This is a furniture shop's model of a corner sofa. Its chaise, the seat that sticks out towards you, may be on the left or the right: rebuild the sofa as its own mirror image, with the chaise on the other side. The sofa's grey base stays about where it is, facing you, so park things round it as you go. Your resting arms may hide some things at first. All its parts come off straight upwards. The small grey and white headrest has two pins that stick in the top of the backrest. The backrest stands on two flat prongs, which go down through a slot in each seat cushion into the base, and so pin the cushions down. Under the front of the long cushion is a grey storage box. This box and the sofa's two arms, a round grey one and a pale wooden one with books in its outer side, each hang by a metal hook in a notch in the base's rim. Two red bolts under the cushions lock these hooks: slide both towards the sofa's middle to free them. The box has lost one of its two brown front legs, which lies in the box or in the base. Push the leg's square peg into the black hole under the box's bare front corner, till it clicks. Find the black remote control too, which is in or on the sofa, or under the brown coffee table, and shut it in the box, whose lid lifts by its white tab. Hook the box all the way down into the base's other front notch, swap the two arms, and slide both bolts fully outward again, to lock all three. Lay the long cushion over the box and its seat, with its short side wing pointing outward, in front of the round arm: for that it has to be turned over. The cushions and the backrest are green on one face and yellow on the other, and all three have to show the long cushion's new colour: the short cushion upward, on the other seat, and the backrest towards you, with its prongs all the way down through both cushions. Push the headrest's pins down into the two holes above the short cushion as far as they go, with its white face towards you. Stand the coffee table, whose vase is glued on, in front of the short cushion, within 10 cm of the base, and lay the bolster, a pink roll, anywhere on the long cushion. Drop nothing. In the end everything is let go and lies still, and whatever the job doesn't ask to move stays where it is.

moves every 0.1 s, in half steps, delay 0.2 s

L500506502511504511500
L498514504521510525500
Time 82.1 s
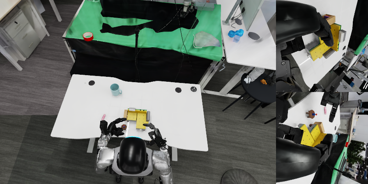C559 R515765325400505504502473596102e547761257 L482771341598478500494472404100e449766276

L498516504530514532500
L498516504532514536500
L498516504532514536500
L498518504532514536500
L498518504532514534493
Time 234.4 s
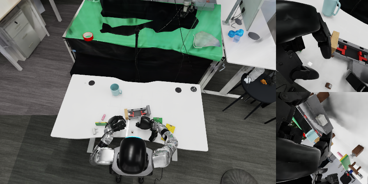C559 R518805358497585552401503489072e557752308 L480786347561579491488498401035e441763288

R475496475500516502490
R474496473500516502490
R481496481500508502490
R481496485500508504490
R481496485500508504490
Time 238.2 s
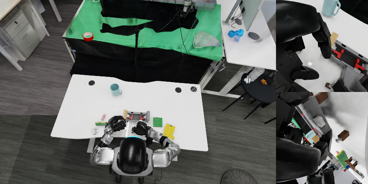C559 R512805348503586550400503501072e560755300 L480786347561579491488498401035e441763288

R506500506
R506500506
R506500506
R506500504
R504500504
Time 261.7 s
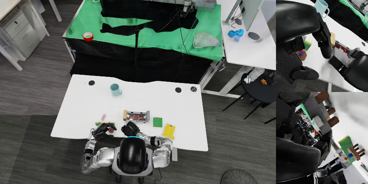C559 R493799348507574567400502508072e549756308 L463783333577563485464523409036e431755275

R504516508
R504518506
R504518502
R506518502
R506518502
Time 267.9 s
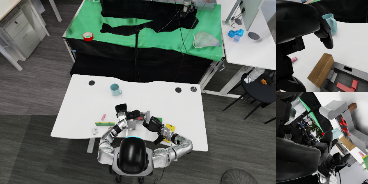C559 R532788353502574567400497506089e574737301 L483790372505600500494500400090e457756315

hold
hold
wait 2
L500512500
L500524500
L498530500
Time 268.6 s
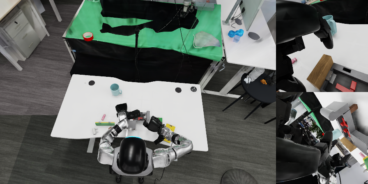C559 R533787354502574567400497507089e574737300 L483790373504600501494501400090e457756315

L498522498
L498518498
L500518498
L500522498
L500522498
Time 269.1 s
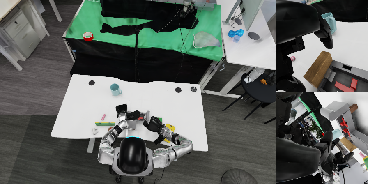C559 R533788354502574567400497507089e574737300 L483793373503600501494502400090e458757315

L500522498
L500516496
L498510496500500500460
L502506496500500500460
L502504498500500500460
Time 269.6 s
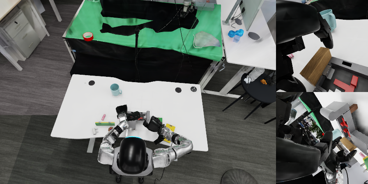C559 R533788354502574567400497507089e574737300 L483797373503600501494502400087e460758314

L500504498498500500460
L500504498498500500460
L500504498498500500460
L500504498
L500504498
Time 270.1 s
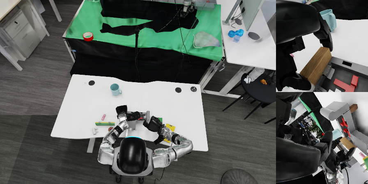C559 R533788354502574567400497507089e574737300 L483797373503600502494502400074e460758314

L502504498
L502504498
L500504498
L500504498
L500504498
L500504496
L500504496
L502504498
L502504496
L502504496
L502504498
L502498498500500498490
L504494500502502498490
L506486500
L506480502
L506474502504504498490
L506470504
L504464502502502500490
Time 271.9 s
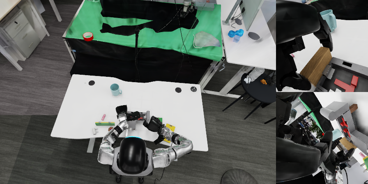C559 R533788354502574567400497507090e574737300 L483796373504600501494501400074e459758314

L500462498498498500490
L498470500
L500484500
L498492502
L498494504
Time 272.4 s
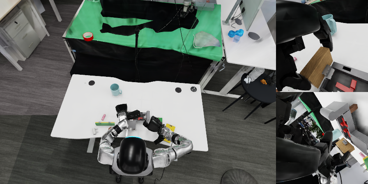C559 R533788354502574567400497507090e574737300 L483790372504600500494501400074e457756315

L498494504
L498494504
L498494504
L500496502
hold
hold
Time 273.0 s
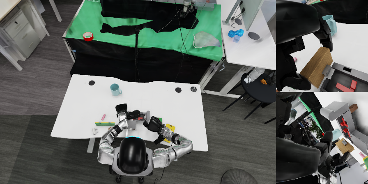C559 R533788354502574567400497507090e574736300 L483790372504600501494501400074e457756315

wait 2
R508494506 L505488484500510500490
R519488513498500502500 L512478465500520498490
R535478524494500504500 L519472447500532498490
R546472531492502506500 L532472436498538496490
R542474528492502506500 L536474432498544496490
R535480524492502504500 L542478430500548494490
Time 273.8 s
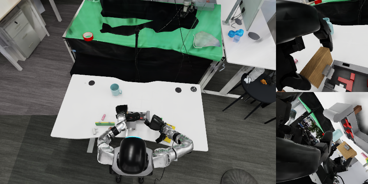C559 R536785356501575566400496506090e574735301 L484786367505600501482502402074e452756313

R521486515 L544488431500550496490
R513492509 L546492433500550496490
R506494506 L545500439500550498490
R506494506 L547506439500550498490
R504494506 L545514445500550498490
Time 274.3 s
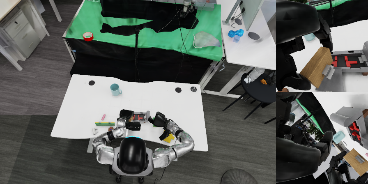C559 R541783359499578562400494506090e575732302 L492781353507600500450504414074e445756310

R504494506 L545518447500550498490
R504496506 L543526451500550500490
R502496504 L542530456500548500490
L538536464498548502490
L536538468498548502490
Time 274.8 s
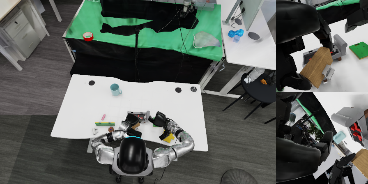C559 R542782360499578563400494507090e575731302 L502784343507600500421506438074e443756309

L531546478498548504490
L529552482498548504490
L518556491496540504490
L510550497494530504490
L502542502494522502490
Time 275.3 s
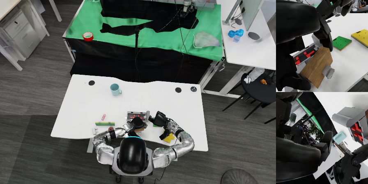C559 R542782360500578563400494507090e575731302 L509792340503600502404504471074e446754314

L502528500494512500490
L500524496494504498490
L502520494494500498490
L502520496494498498490
L502514496
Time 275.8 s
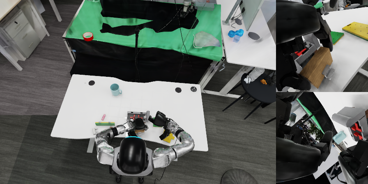C559 R542782360499578563400494507090e575731302 L510799340501600502401501484074e450753316

L502514496496498496490
L502516496
L502518496
L502516494494498498490
L502510494494498498490
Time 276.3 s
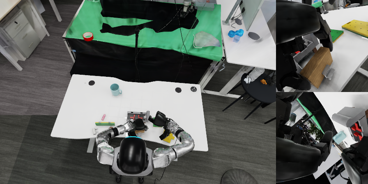C559 R542782360499578563400494507090e575731302 L510802341501600502401501484074e451754316

L502506494494498498490
L502504494496498496490
L502504494496498496490
L502502494496498496490
L500502496
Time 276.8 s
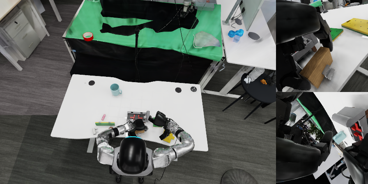C559 R542782360499578563400494507090e575731302 L510803341501600502401501485074e452754316

L502502496
hold
L500502496
hold
hold
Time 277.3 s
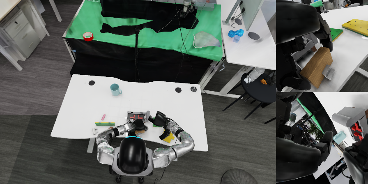C559 R542782360499578563400494507090e575731302 L510803340502600501401502483074e452754316

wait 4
L500502498498500500525
L500502498498500500525
L500502498498500502521
L500498504502500502513
L500496506502498502509
L500496506502500500507
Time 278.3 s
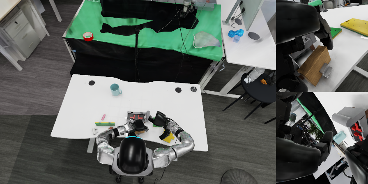C559 R542782360499578563400494507090e575731302 L510804339502600499401502484086e452754316

L500496504502500500505
L500498504502500500505
hold
R494502504494514506500 L504482504504502496500
R488504507489528511500 L508466504506504492500
R482506509487538517500 L502452500502502496500
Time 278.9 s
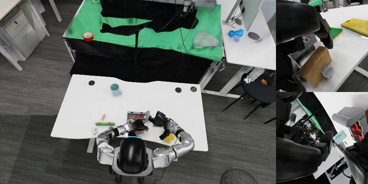C559 R542782360500578562401494508090e575732302 L510803340502600499401502484090e451754316

R480506509485540517500 L492448500498498504500
R484504509487538515500 L468448498492500506500
R486502509487534513500 L448450497490502505500
R488502507491528511500 L444458493490506503500
R488502507491526511500 L445466489490508499500
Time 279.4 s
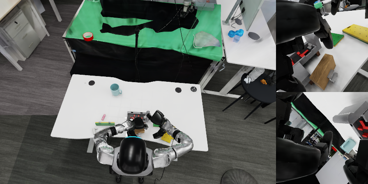C559 R539783362508584553407487535090e574734302 L507794340500600499401500484090e446751317

R488504507491528511500 L435476492490508501500
R488502507491528513500 L430482494490506501500
R488502507491528513500 L429484492490506501500
R488502507491528513500 L427484492492506498500
R486502507491526511500 L434488494492504500500
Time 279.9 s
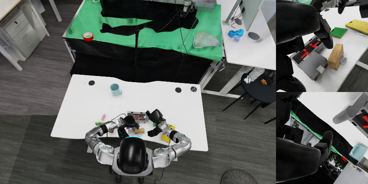C559 R537784363511589544418483555090e572737303 L491789340496600493401496489090e435743315

R486502507489530511500 L442488495492504500500
R484504509487534513500 L446488497492502500500
R484504509487540515500 L464490500
R486504509487542515500 L484494501
R487502511487542515500 L496496502
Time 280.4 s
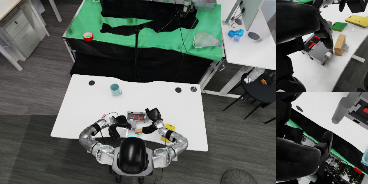C559 R534785365512594532434483574090e568741306 L477787338494599489400493493090e429737312

R487502511487542515500 L496496504
R489500513487542513500 L496498504
R493498516487542513500 L496498504
R491500515487542513500 L496498504
R491502515487542513500
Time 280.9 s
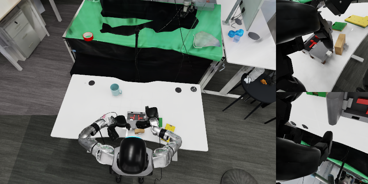C559 R530787366508598516462488592090e561747310 L476786338494599488400494493090e428737311

R487500513489540513500
R489500513489540513500
R497498510492528508500
R496500508494524506500
R493500510492526506500
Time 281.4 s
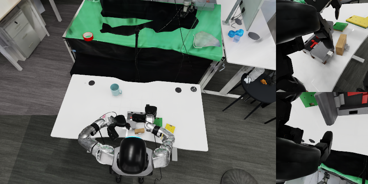C559 R526788368501600503492497600090e551749315 L476786339495599488400494492090e428737311

R487498511492524506500
R496496508498516502500
R502498504502506500500
R498496504
R496496502
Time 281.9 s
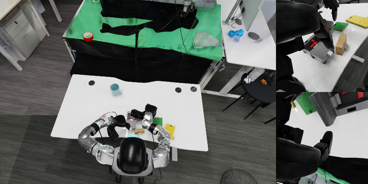C559 R525788369495600497508503600090e546749317 L476786338495599488400494492090e428737311

R496496502
R496498502
R496498502
R498498502
hold
hold
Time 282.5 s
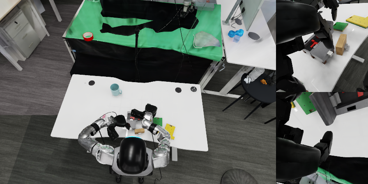C559 R525788369495600498508502600090e546749317 L476786338495599488400494492090e428737311

hold
hold
R500512500
R500524500
R502528502
R506518504
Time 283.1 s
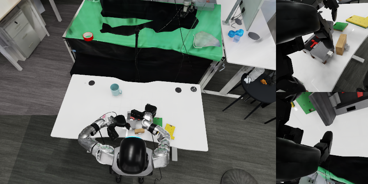C559 R525789369496600499507502600090e545749317 L476786338495599488400494492090e428737311

R506514502
R504514500
R502518500
R500518500
R500518500
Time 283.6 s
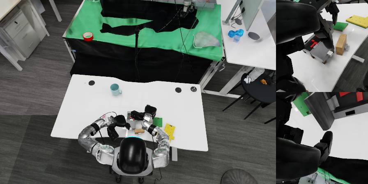C559 R525793370497600499507501600090e544751316 L476786338495599488400494492090e428737311

R502514500
R502508498496502502460
R502504498496502502460
R500504498498502502460
R502504498498502502460
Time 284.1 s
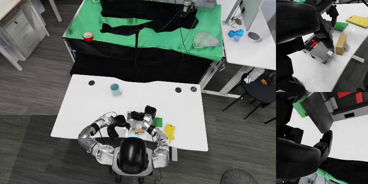C559 R525796370497600499507501600079e543752315 L476786338495599488400494492090e428737311

R502504498498502502460
R500502498498502500460
hold
hold
hold
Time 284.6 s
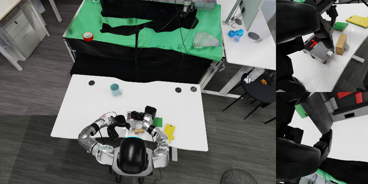C559 R525796370496600499508501600074e543752315 L476786338495599488400494492090e428737311

hold
R500498500500498500490
R498494500
R498486502
R496480502502498500490
R496474504
R496470506
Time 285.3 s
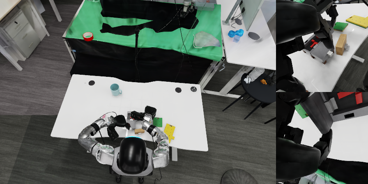C559 R525795369496600498508502600074e543752315 L476786338495599488400494492090e428737311

R498464502
R502460500500502500490
R500470500
R500484500
R500492502
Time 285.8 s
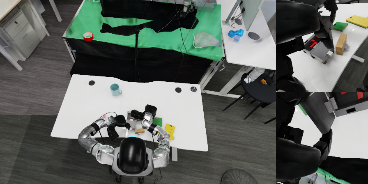C559 R525789369495600498508503600074e545750317 L476786338495599488400494492090e428737311

R500492504
R502494504
R502494504
R500494504
R500496504
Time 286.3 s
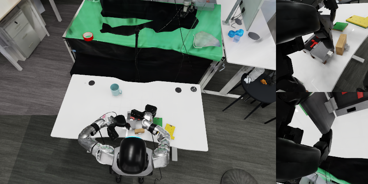C559 R525789369495600497508503600074e545749317 L476786338495599488400494492090e428737311

hold
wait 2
R494486494500484498490 L480504497498502500500
R485472489500470496490 L460508496496504500500
R475470485500460496490 L438514494494506500500
R467478482500458498490 L425518490492508502500
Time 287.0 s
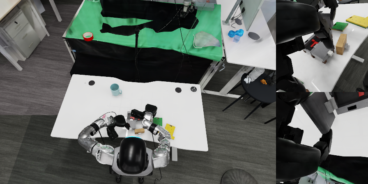C559 R526787369497600498505502600074e547748317 L474786338495599487400494493090e428736311

R475486485500466500490 L429518490492506502500
R473484485500464498490 L437516490492506502500
R469484486498460498490 L441514491492506502500
R467486484498454498490 L460510494494504502500
R467490482498454498490 L480506495
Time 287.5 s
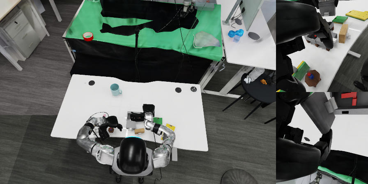C559 R521782367500600498477501597074e553745317 L460789337495598483400494496090e427735310

R463494480496454500490 L494504496
R459496480496454500490 L498502498
R461500482496454502490
R461502482496454502490
R461504482496454502490
